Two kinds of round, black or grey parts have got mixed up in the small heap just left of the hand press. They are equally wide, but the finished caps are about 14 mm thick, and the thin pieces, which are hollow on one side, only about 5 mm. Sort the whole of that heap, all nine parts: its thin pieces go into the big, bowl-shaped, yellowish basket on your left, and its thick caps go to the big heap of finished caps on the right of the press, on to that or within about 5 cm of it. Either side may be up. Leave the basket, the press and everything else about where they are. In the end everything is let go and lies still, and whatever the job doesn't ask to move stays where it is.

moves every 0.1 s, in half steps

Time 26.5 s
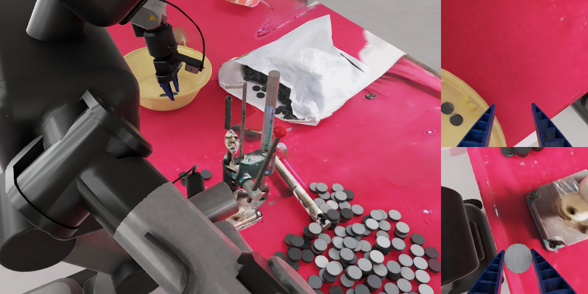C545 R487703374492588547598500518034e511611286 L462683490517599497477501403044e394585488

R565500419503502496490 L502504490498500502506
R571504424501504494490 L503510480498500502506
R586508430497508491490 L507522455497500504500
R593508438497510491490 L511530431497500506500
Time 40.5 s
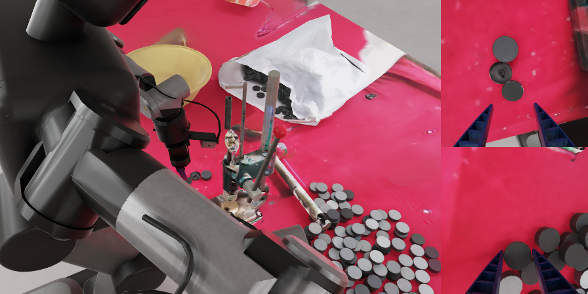C545 R532716351511594533573470561040e516600286 L473709427514599502520499402049e417632470

R500502500500500500507
hold
hold
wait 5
R498486500 L502512500
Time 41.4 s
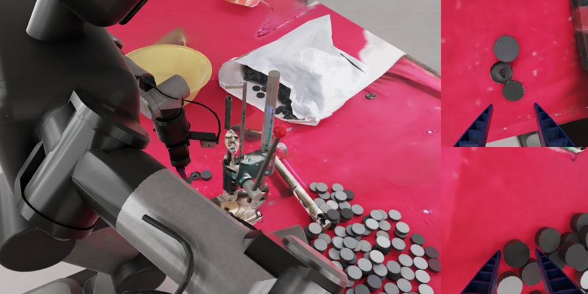C545 R531716351511594532573470561044e516599286 L473710428514599502520500402049e417633470

R498472500500502500500 L504524501
R488452498503514505500 L502538500
R476442496507524509500 L504548499
R457454491508536515500 L500536498e492524474
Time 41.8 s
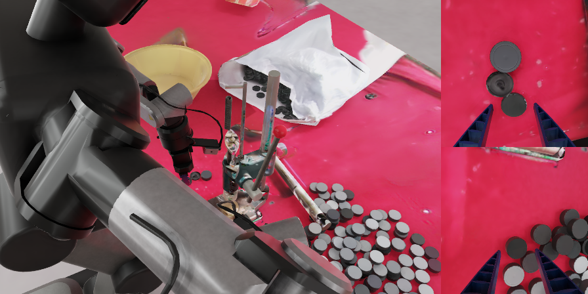C545 R528707351511593534583473549044e514594281 L474717428514599503520500402049e417635468

R445470489509546518500 L498522498e489520478
R425478486514562525500 L498512500502498502496
R410480482519576531500 L500508500
R410484480515570531500 L500504498500500500474
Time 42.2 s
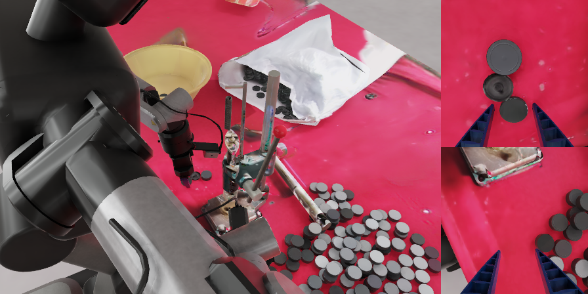C545 R514702349512591540599487501044e506594273 L474719428513599503520501402041e416637465

R418486479514562528500 L500502500500500500476
R443490487509542520500e453508466 L500500500500500500487
R459496488504524513500e462508474 L498500500500500500489
R481498495503512505500 L498486500500500500489e492504497
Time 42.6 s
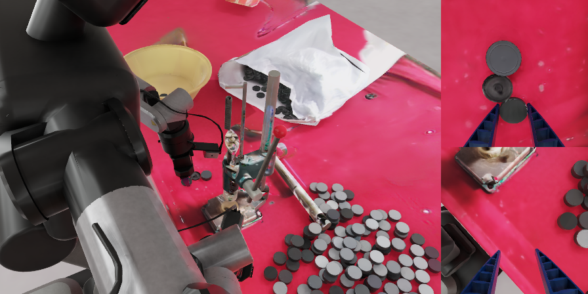C545 R504700346512590542596500473044e498595267 L474719428513599503520501402033e416637465

R490500496 L498472500500500500490e492502499
L502452502498504500490
R498498502 L501436506498510498490
R497498504 L505440523501526494490
